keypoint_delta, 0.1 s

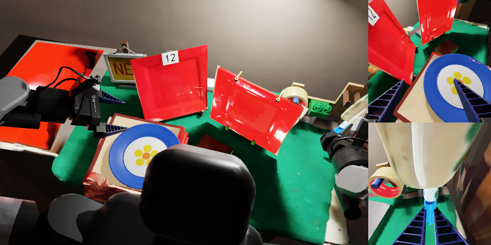R 466 726 456, 24 43 87, 93 16 -34, 15. L -174 654 471, 85 47 21, 24 0 -97, 91. Camera 843, 0 83 56, 100 0 0

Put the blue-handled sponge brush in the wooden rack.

R517504511515491500489484511 L500500500501500496499500505
